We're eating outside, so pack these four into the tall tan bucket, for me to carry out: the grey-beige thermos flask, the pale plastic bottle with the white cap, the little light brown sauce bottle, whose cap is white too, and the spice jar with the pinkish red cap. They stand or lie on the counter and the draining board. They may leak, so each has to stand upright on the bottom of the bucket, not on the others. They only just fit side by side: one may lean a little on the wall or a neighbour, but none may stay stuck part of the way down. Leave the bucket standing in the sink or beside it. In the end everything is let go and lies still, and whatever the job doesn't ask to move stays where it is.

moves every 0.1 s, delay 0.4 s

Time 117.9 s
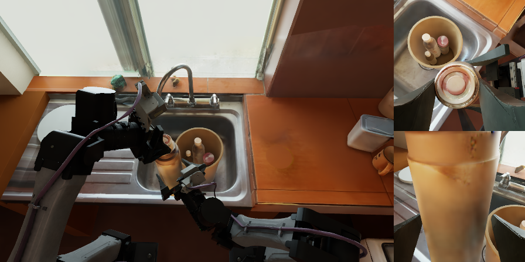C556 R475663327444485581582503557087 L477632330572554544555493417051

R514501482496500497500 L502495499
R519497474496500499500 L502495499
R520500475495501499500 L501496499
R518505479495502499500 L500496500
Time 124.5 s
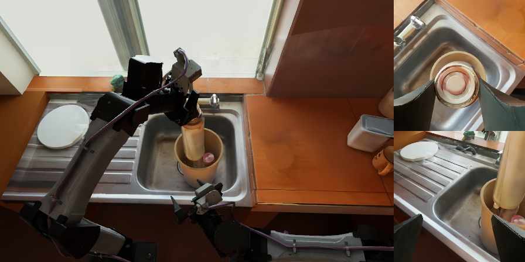C556 R486664311443498582582503557087 L494635358566553553563500422051

L496518492503503498490
L497519494503502499490
L497519494502502499490
L499520495502502499490
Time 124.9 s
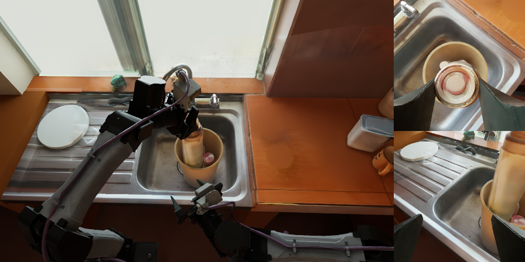C556 R486664311443498582582503557087 L493648356566554552563499422051

L501522495502502499490
L503523496
L504524496
L504526497
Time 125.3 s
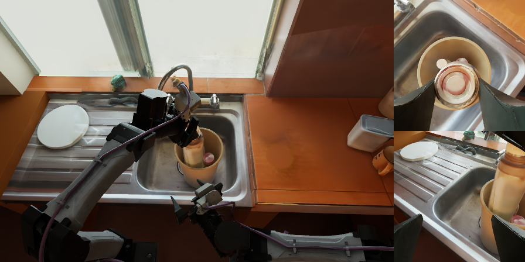C556 R486664311443498582582503557087 L493658356567553552562499422051

L504529498
L501533499
L500535500
L499527499
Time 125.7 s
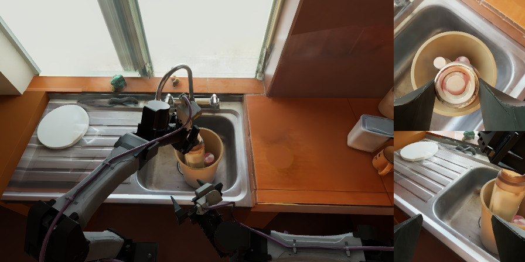C556 R486664311443498582582503557087 L494668356567552553562500421051

L499523499
L500518500
L501519500
L500517499
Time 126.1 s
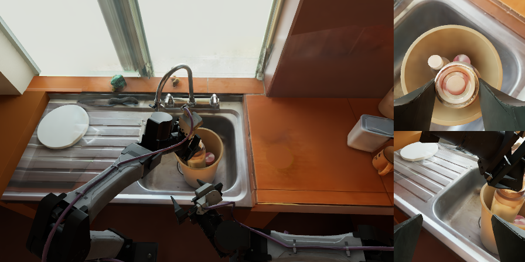C556 R486664311443498582582503557087 L495679356568551553561501421051

L500514499
L500510500
L501510500
L500508500
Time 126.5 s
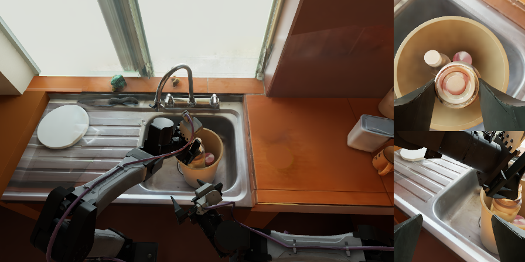C556 R486664311443498582582503557087 L495685356568551553561501421051

L500507500
L501507500
L501509500
L500509499
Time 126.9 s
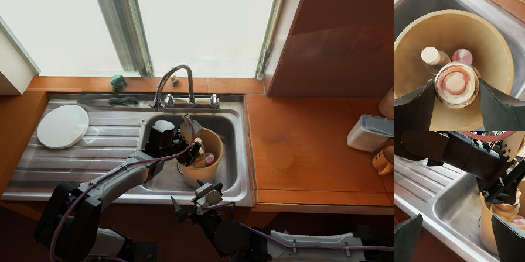C556 R486664311443498582582503557087 L495689356568551553561501421051

L500506499
L500502499
hold
hold
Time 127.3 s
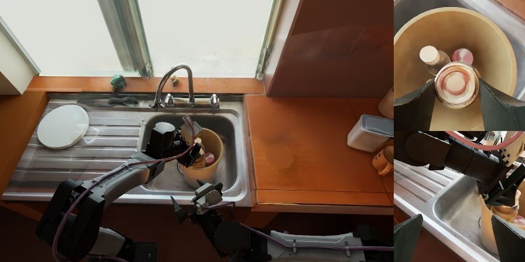C556 R486664311443498582582503557087 L495691356568551553561501421051

L500500500500500500516
L500500500500500500516
L500500500500500500514
L499503498
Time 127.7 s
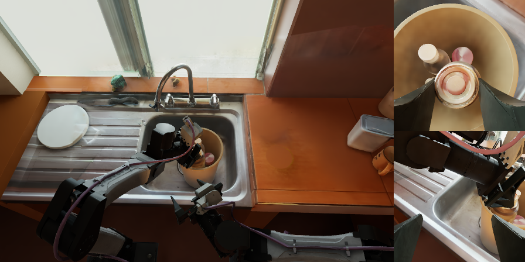C556 R486664311443498582582503557087 L495692356568551553561500421051

L499503498
L499503498
L499487499
L500472500
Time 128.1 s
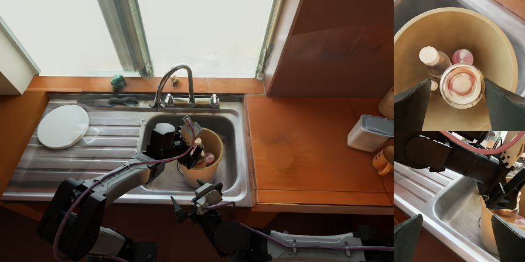C556 R486664311443498582582503557087 L496691357568550553561501421066

L497445501
L494422502507500497500
L489424498508500497500
L487436496507501497500
L489461499505501498500
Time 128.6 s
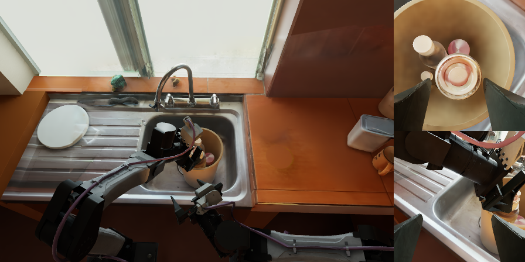C556 R486664311443498582582503557087 L494691354566556550561498421066

L494479502504501499500
L498489503503501500500
L498491503
L498490504503501500500
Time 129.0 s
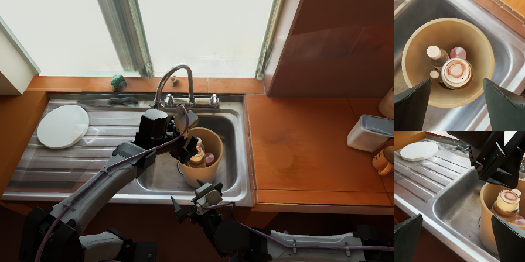C556 R486664311443498582582503557087 L491671352567553552562498421066

L498490504503501500500
L499491504503501500500
L500494502
L500497501
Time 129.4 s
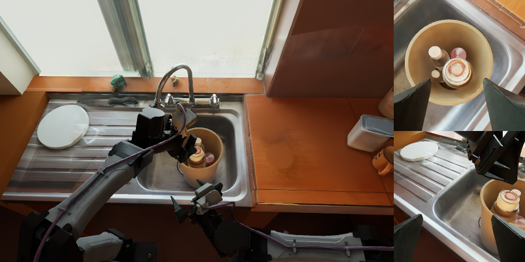C556 R486664311443498582582503557087 L491669351568553552561498421066

hold
hold
hold
hold
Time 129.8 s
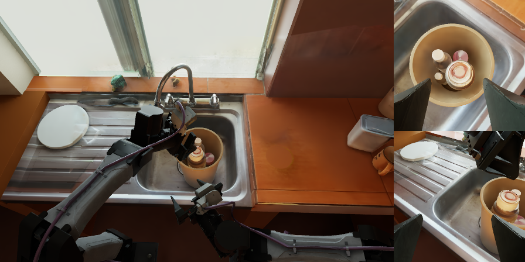C556 R486664311443498582582503557087 L491667352568551552561500421066

hold
hold
hold
hold
